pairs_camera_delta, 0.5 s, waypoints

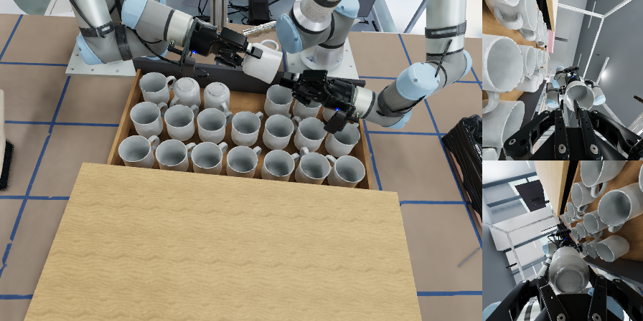R 38 -244 767, 93 34 14, -17 7 98, 76. L 114 -207 802, -96 -29 -5, 15 -33 -93, 26. Camera 795, 7 -49 -87

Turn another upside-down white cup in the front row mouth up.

R: position x=+0 y=+0 z=-4 rotation rx=-2.3 ry=+4.7 rz=-3.2 grip=-40 | L: position x=-4 y=-1 z=-2 rotation rx=+0.1 ry=-0.1 rz=+0.2 grip=-1
